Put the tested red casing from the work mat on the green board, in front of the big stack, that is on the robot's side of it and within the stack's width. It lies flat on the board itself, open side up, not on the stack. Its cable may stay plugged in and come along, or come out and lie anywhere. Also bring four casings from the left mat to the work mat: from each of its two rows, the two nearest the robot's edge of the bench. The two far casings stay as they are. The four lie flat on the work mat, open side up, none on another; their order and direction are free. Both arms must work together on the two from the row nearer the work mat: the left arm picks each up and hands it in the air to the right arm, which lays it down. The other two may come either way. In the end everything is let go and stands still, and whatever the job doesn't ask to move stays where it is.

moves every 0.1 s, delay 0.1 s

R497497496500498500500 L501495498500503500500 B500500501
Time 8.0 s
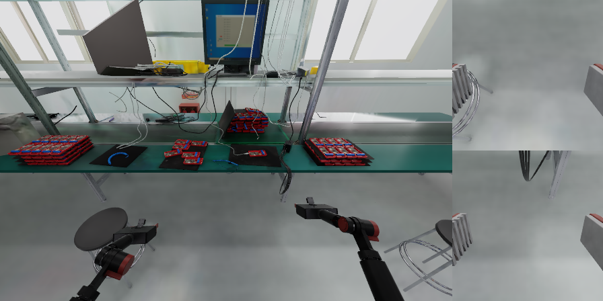C533 R602674383502566576600498499070e605638256 L401690364499568574600498503070e397640238 E500534

R496495493499495499500 L505493495499506501500
R490488484497489498500 L507483490498513502500
R485482476497485498500 L510474486497519503500
R481476469496480497500 L510466482497523504500
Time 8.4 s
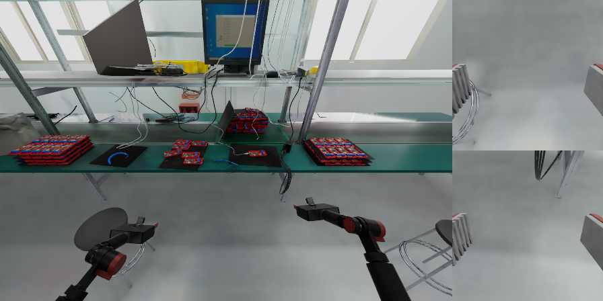C533 R598670378493567574599497512070e609637255 L403683362508569572599500488070e386638239 E500534

R477473463495477496500 L513461479496527504500
R476472462495476496500 L512462478496528505500
R477471463495476496500 L512461479496527505500
R476471462495476497500 L511460479496527504500
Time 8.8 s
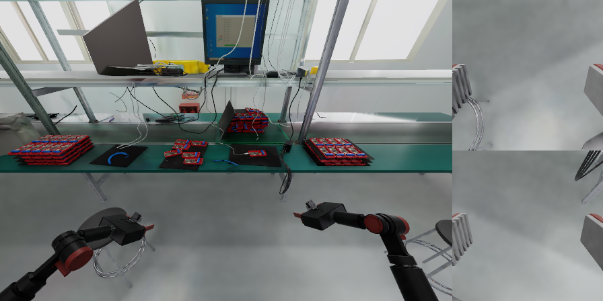C533 R587659362473573563589493546070e620635253 L408666354530574560587505451070e359624245 E500534

R476470462495475496500 L512458480497528504500
R476470462495475496500 L512459480496527505500
R476469462496475496500 L511458480496527505500
R477469462496475496500 L511457481497527504500
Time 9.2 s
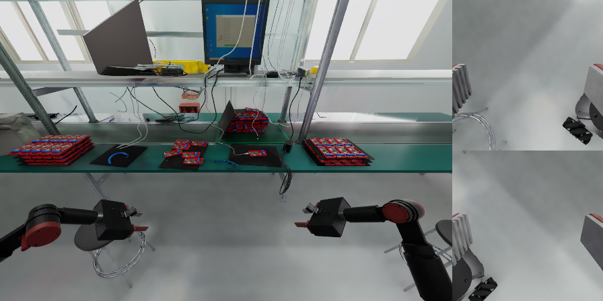C533 R576646345457579544565493576070e626630261 L414648345546580540558507419070e341603258 E500534

R477469463496476496500 L513456481497527503500
R476469463496476496500 L512456480496527504500
R476469463495475496500 L512456481496527504500
R480473469496479497500 L512462484497524503500
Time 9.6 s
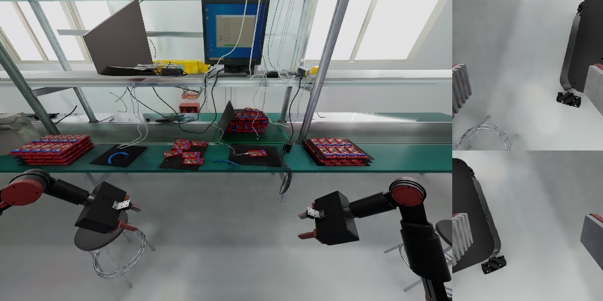C533 R566633328450584520532496595070e626624275 L418630335551585514520504402070e338588272 E500534

R482477474497482497500 L511465487498521502500
R488485483498488498500 L508477491499514501500
R493490490499493499500 L506486495499508501500
R497495496500497500500 L503494498499504501500
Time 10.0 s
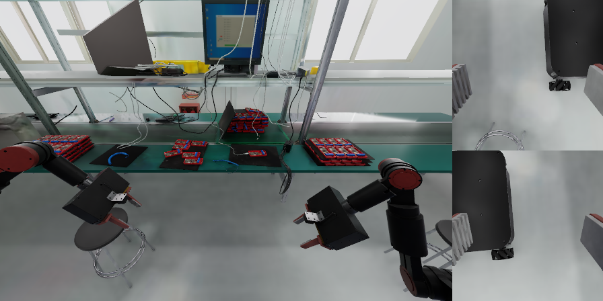C533 R559625318450586505509499600070e620620286 L421618330550587499494501400070e343583283 E500534

R499498500 L502499499
L502501500
L502501500
L501501500
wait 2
B505500501
B510499501
B515499501
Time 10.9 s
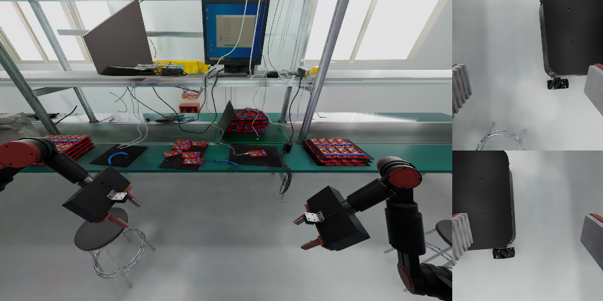C533 R558625318450586504508499600070e619619288 L422617330549587497492501400070e344582285 E500534

B518498501
B519498501
B519497502
B518497502
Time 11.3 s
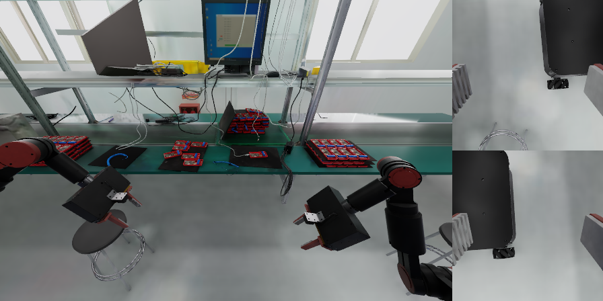C533 R560625318450586504508499600070e621619288 L423617331549587497492501400070e345582285 E500534

B518497502
B518497501
B518497501
B519498501
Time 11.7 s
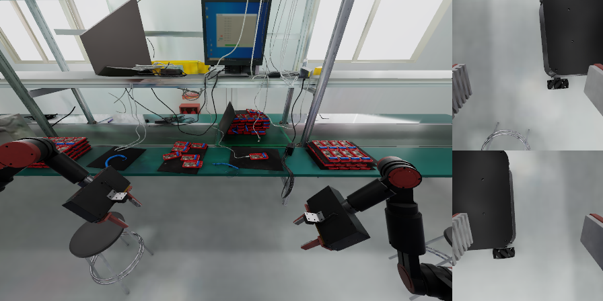C534 R557625316450586504508499600070e617619286 L420617329549587497492501400070e342582284 E500534

B519498502
B519498502
B518497501
B518497502
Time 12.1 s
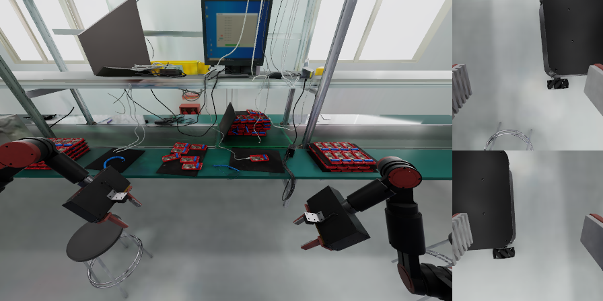C534 R557624312450586504507499600070e618619282 L420616324549587497492501400070e343582279 E500534

B518497502
B518497501
B519497501
B519497501
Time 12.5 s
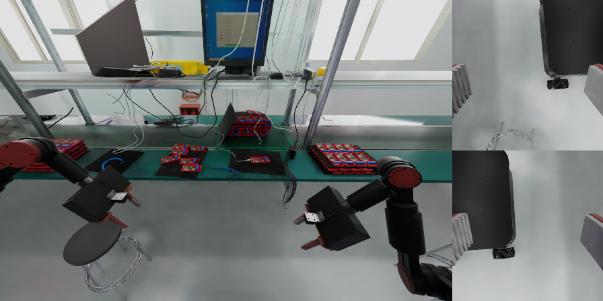C533 R558624316450586504507499600070e619619286 L422616328549587497492501400070e344581282 E500534

B519498502
B518498502
B518498502
B518497502
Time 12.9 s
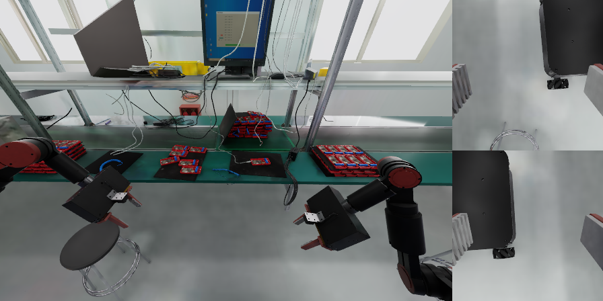C533 R559625318450586504507499600070e620619288 L422617329549587497493501400070e344582284 E500534

B518497502
B519497501
B519497501
B519497501
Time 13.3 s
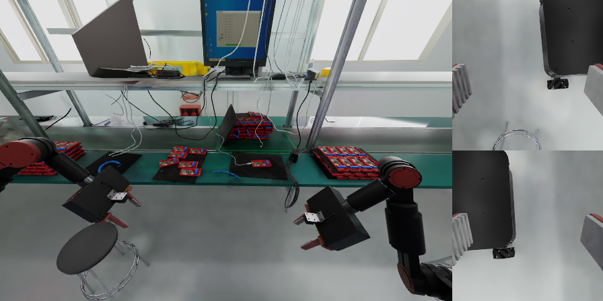C534 R556626317450586505508499600070e616621286 L419618330549587496491501400070e341583286 E500534

B519498502
B518498502
B518498501
B518497501
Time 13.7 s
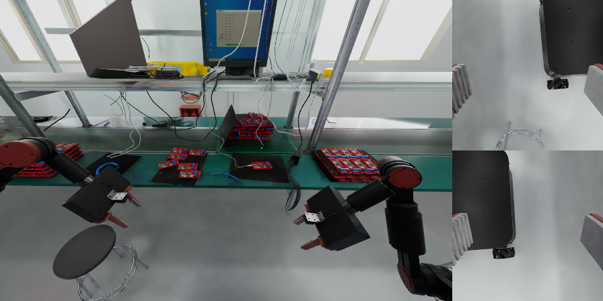C534 R558626314450586504508499600070e619620284 L421618328549587497492501400070e343583283 E500534

B518497502
B518497502
B518497502
B518497501
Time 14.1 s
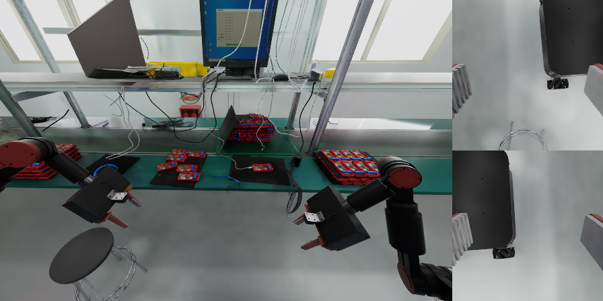C533 R557624317450586504507499600070e618619287 L420616329549587497492501400070e342581283 E500534

B519497501
B519498501
B519498502
B518498502
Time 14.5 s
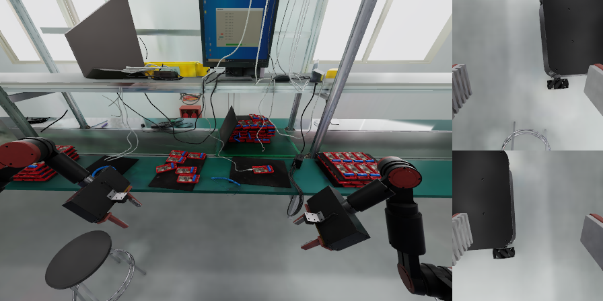C534 R558627316450586505508499600070e619621286 L421619330549587496491501400070e343584285 E500534

B518497502
B518497502
B518497501
B519497501
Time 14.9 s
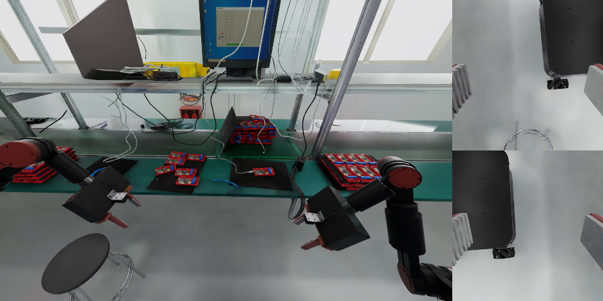C534 R560626319450586504506499600070e621620290 L423618330549587497494501400070e345583283 E500534

B519497501
B519497502
B519497502
B518498501
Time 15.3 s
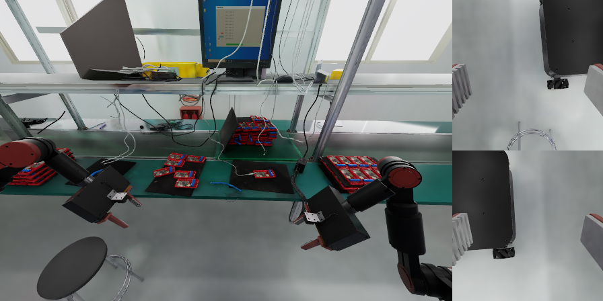C533 R558624321450586504508499600070e618619290 L421616333549587497492501400070e343581288 E500534

B518498501
B518498502
B518497502
B519497502
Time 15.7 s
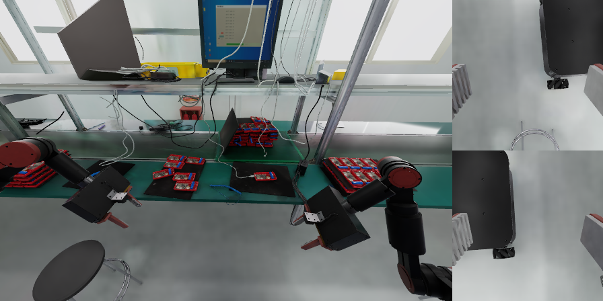C533 R559622316450586504507499600070e620617286 L422615328549587497492501400070e345580282 E500534

B519497501
B519497501
B518497502
B518498502
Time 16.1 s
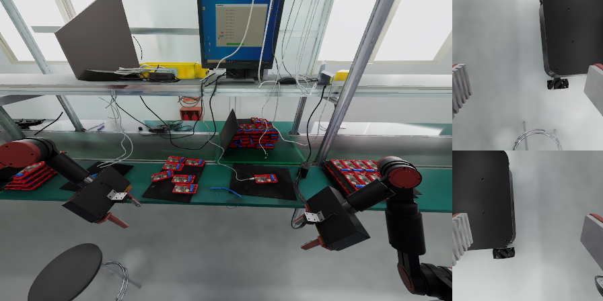C533 R560623318450586504506499600070e621617288 L423615329549587497493501400070e346580283 E500534

B518498502
B518498501
B518497501
B518497501
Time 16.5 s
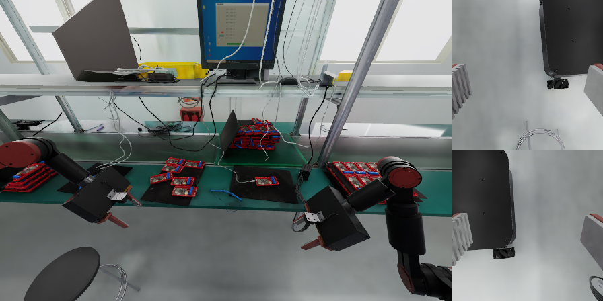C533 R559624318450586504507499600070e619618288 L422616331549587497492501400070e344581285 E500534

B519497502
B519497502
B519497502
B519497502
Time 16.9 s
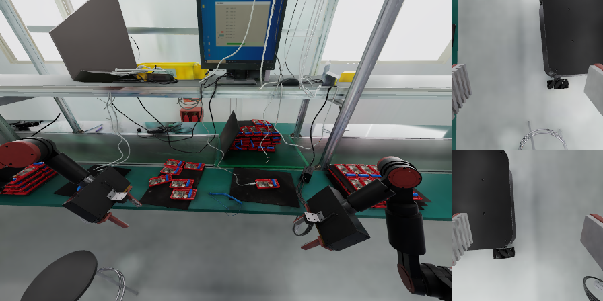C534 R556625319450586504508499600070e617619288 L419617332549587496492501400070e341582287 E500534

B518498501
B518498501
B518498501
B518497502
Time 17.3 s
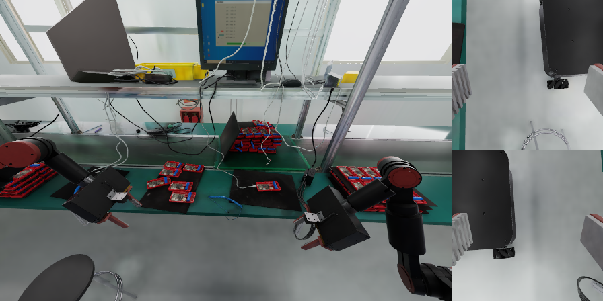C534 R558626318450586504507499600070e619621288 L421618330549587497492501400070e343583285 E500534

B519497502
B519497502
B519497502
B518497501
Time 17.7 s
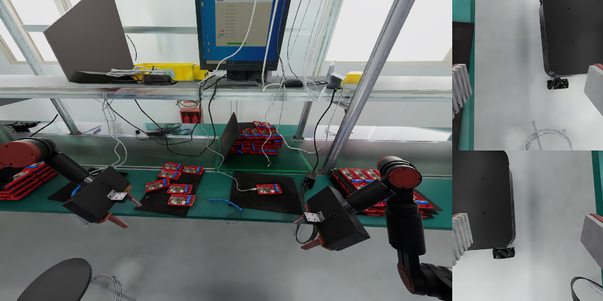C533 R558625316450586504507499600070e618619286 L421617328549587497492501400070e343582282 E500534

B518497501
B518498501
B518498501
B519498502
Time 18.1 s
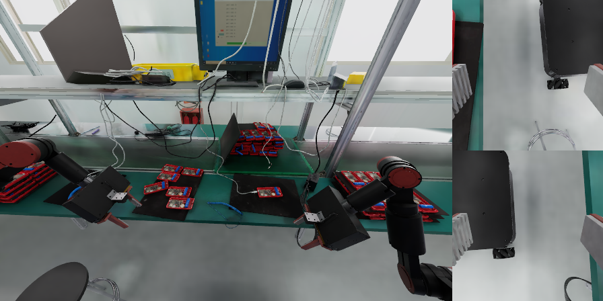C533 R557624315450586505509499600070e618618284 L421616330549587496491501400070e342581285 E500534

B519497502
B519497502
B518497502
B518497501
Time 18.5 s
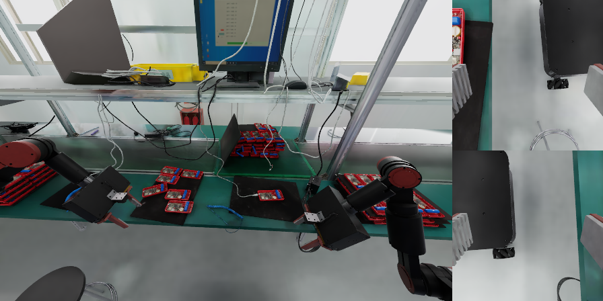C533 R559624318450586504508499600070e619619288 L422616331549587497492501400070e344582286 E500534

B518498501
B518498501
B519498502
B519497502
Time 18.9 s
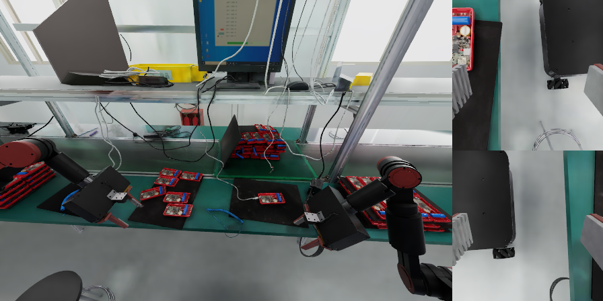C534 R554622318450586504507499600070e615617288 L417614330549587497492501400070e339579285 E500534

B519497502
B519497502
B518497501
B518497501
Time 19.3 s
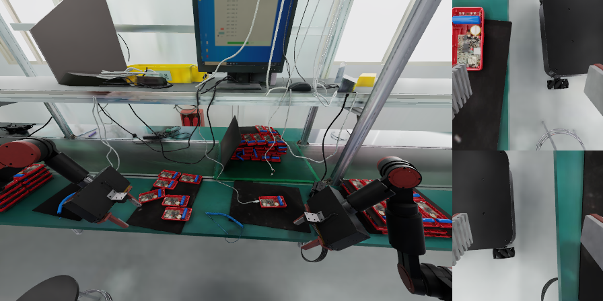C534 R559627318450586504507499600070e620621288 L422619329549587497493501400070e344584283 E500534

B518497501
B518497502
B518498502
B518498502
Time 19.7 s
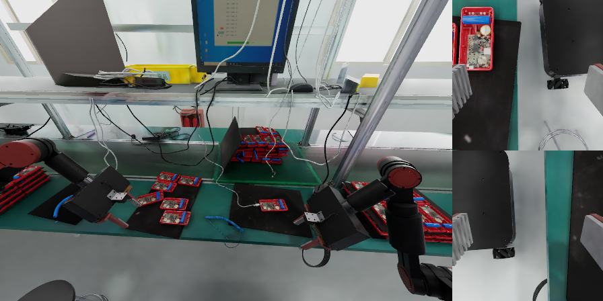C533 R558623317450586505508499600070e619618286 L422616330549587496492501400070e344581285 E500534

B518498501
B519497501
B519497501
B519497502
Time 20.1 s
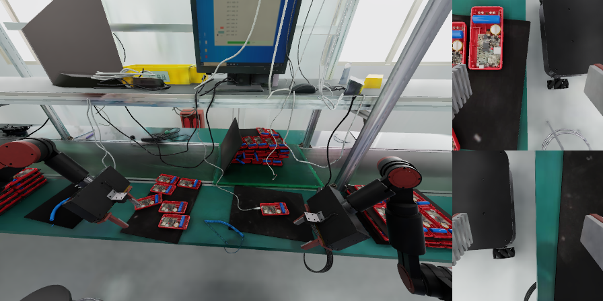C533 R559625317450586504506499600070e620620288 L422617328549587497493501400070e345582282 E500534

B518497502
B518497502
B518498502
B518498502
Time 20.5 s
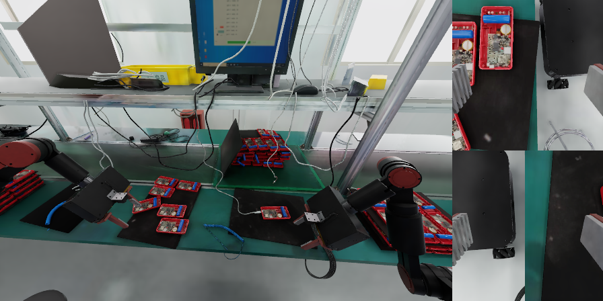C534 R557627316450586504508499600070e618622285 L421619329549587497492501400070e343584283 E500534

B519498501
B519497501
B519497501
B518497502
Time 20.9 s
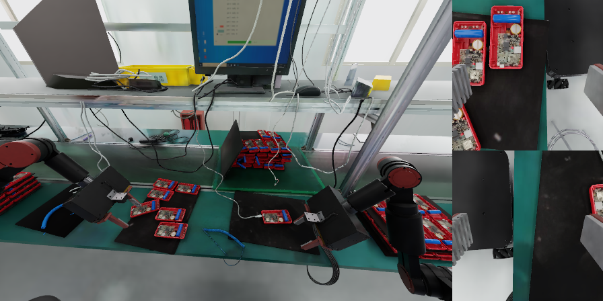C533 R560621320450586504507499600070e620616290 L423613332549587497492501400070e345578287 E500534

B518497502
B518497502
B518497501
B519498501
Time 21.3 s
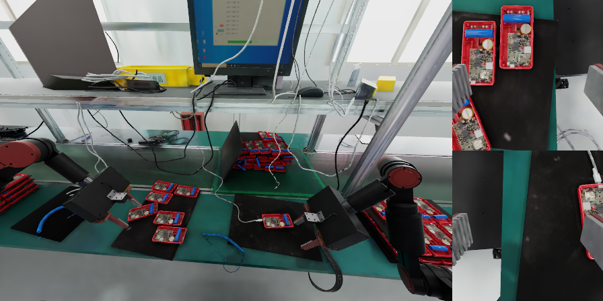C533 R556629319450586504507499600070e617624289 L419621331549587497492501400070e341586286 E500534

B519498501
B519498502
B518498502
B518497502
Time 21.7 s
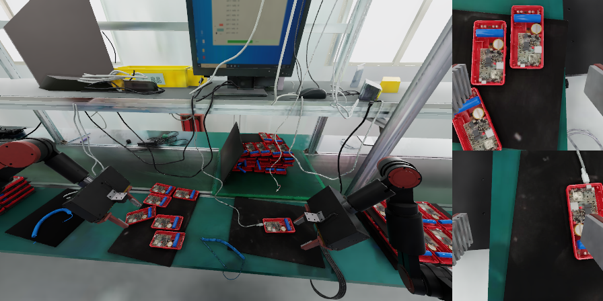C532 R557623315450586506510499599070e617618283 L420615331549587495489501401070e341580288 E500534

B518497501
B518497501
B519497501
B519497502
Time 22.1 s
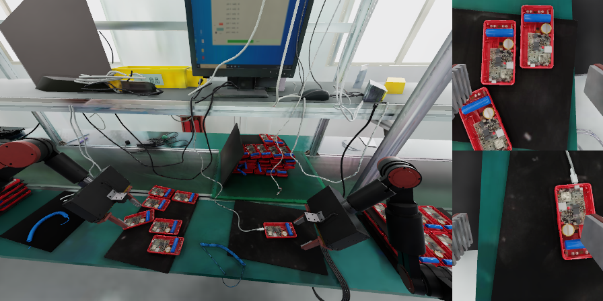C533 R561622316450586504507499600070e622616286 L424614329549587497492501400070e347579283 E500534

B519498502
B518498502
B518498501
B518497501
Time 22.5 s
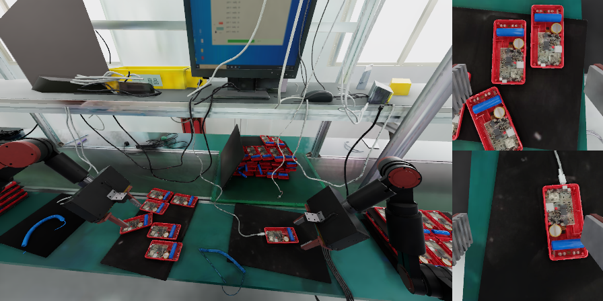C533 R558624320450586504508499600070e619619289 L422616333549587497492501400070e344582288 E500534

B518497501
B519497502
B518497502
B518498502
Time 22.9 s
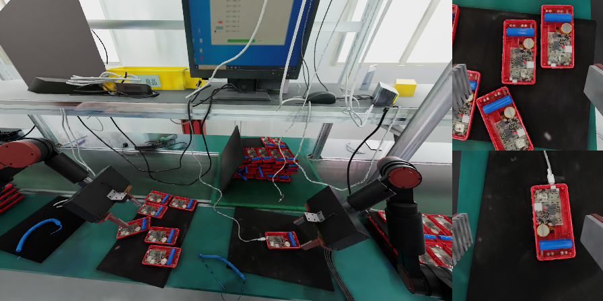C533 R560625318450586504507499600070e621620288 L423617330549587497492501400070e345582285 E500534

B518498502
B514498501
B509498501
hold
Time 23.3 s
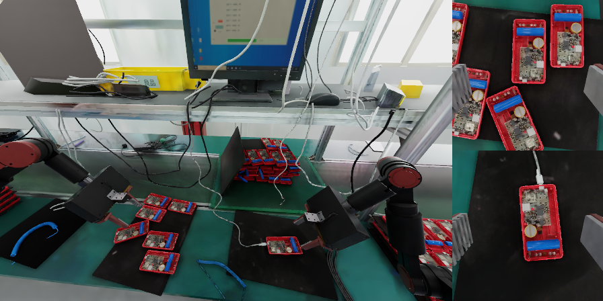C534 R558626316450586504507499600070e619620286 L421618328549587497493501400070e343583281 E500534

hold
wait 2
R498505501500499500500 L504503497
R497509503500498500500 L507506494
R493520508499496500500 L515512487
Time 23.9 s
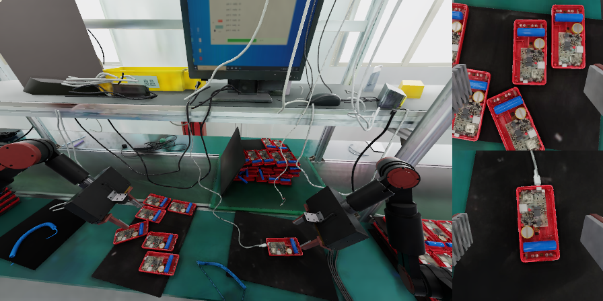C534 R557627316449586503505499600070e618621286 L422619326549587497493501400070e343584281 E500534

R489530511499495499500 L522517482500501500500
R491533509500496499500 L529522476
R493535506500497500500 L534526471
R497526503 L536528470500502499500
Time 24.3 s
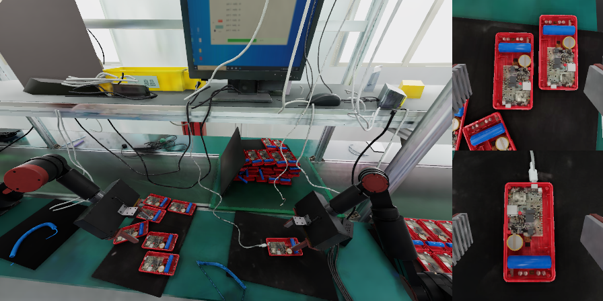C534 R553639320450586500498499600070e619624282 L432627318549587497492501400070e346591281 E500534

R500517500 L536528470
R500507500 L526529478
L517530486
L508522493
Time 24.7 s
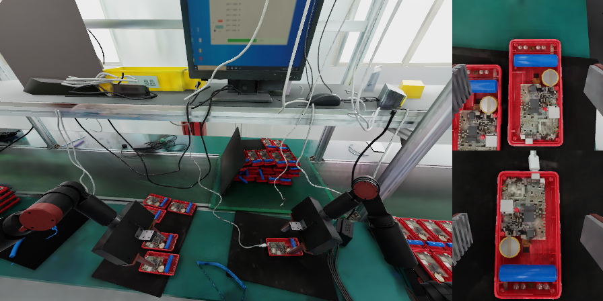C534 R552645320450586499498500600070e619626278 L445639308549587496490501400070e351601280 E500534

L502514498
L500507500
L500502500
hold
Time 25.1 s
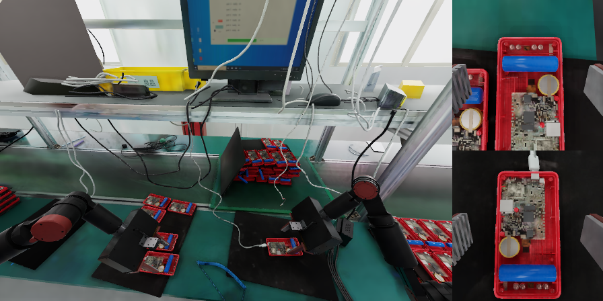C534 R553645320450586499498500600070e619626278 L446644307550587496491501400070e353605277 E500534

hold
R500507500 L501501500501500502500
R500514501 L502502499501500505500
R500521500 L504505499501500510495
R500524500 L507507500502500514495
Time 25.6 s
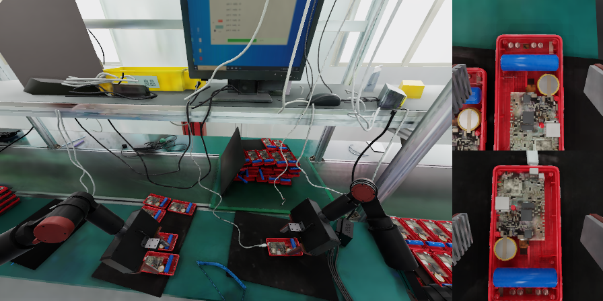C534 R552649321450586499498499600070e620627276 L446645306545589497491501400070e356606280 E500534

R501519500 L509507500503501517492
R501513500 L509507499503501519494e557514529
R500507500500500500481 L508508500502500513495e548520513
R500502499500500500481 L505509500501500508500
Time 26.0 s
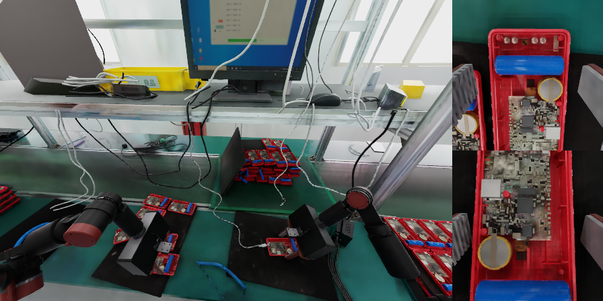C534 R553656321450586499498500600066e621629272 L450649306522598499490501400062e373610292 E500534

R500500500500500500489 L502510500501500504500
R500500500500500500493 L501508501e513519488
R500493500500500500493 L500504501500500500484e516523485
R500486500500500500493 L501501499500499500485
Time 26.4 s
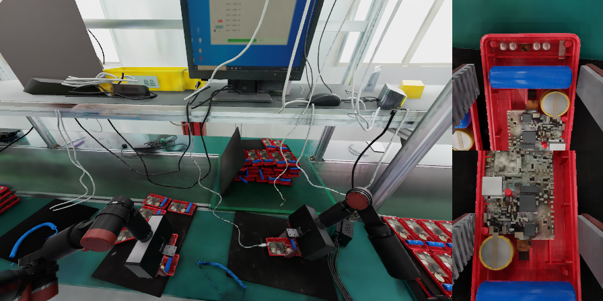C534 R553656321450587499498500600059e620629273 L450653306517599499490501401057e380615290 E500534

R498473511 L500500500500499500492
R496464520 Le511510493
R493477540500501500490 L500500496e515515490
R490492558 L500500491
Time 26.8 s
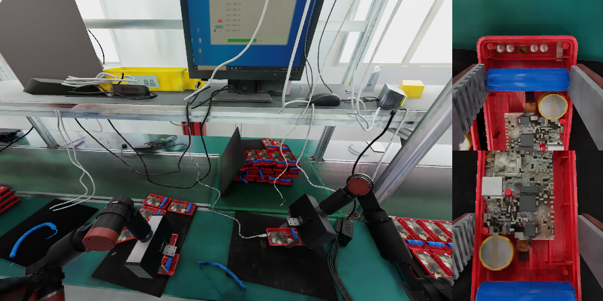C534 R552646328450587499499500600060e617624282 L450653306517599499490501400049e384620288 E500534

R490498562500502500490 L499500490500500501506
R489498563500503500490 L499500490
R489498563 L499500495e513514488
R489498563501502500490 Le515515487
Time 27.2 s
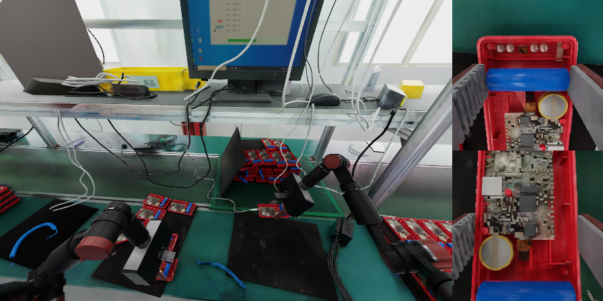C534 R548645354450587500502501600060e609613297 L450653302517599499490501401049e386622285 E500534

R490500557 L500500499500499500514
R491504549500502500490 L500500500500499500508
R494509529
R498512511 Le511508492
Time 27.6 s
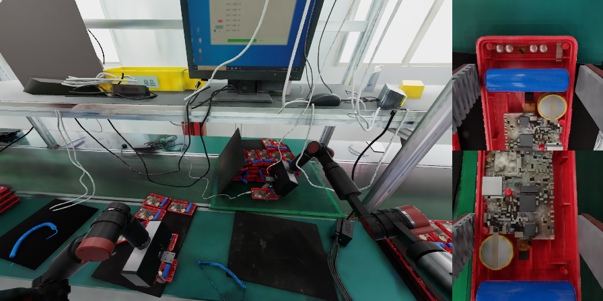C534 R544646376450587502504500600060e600599309 L450653302517599499490501400059e389625283 E500534

R499508503 L499494500e515507494
L500488499
Re494503498 L487488503500500491505
Re493503498 L475490506499500483505
